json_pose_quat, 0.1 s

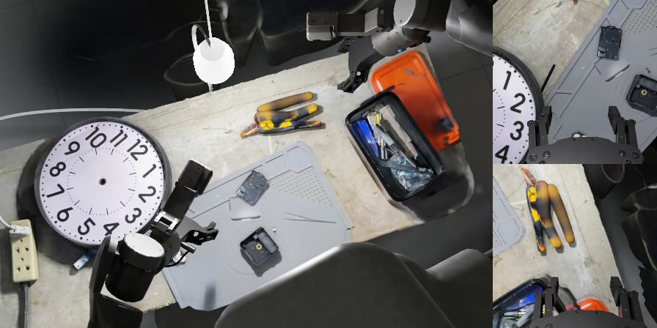R 402 -318 118, 17 29 -94, 87 -49 1, 65. L 287 50 103, 25 -38 -89, -84 -55 0, 72. Camera 106 35 1243, 19 -10 -98, -46 -89 0
{"right": {"position": [0.402, -0.318, 0.118], "rotation": [0.083, -0.851, -0.497, -0.148], "gripper": 0.065}, "left": {"position": [0.287, 0.050, 0.103], "rotation": [0.110, 0.855, -0.463, 0.205], "gripper": 0.072}}

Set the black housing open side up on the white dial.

{"right": {"gripper": 0.066}, "left": {"position": [0.269, 0.030, 0.097], "rotation": [0.109, 0.840, -0.500, 0.181]}}
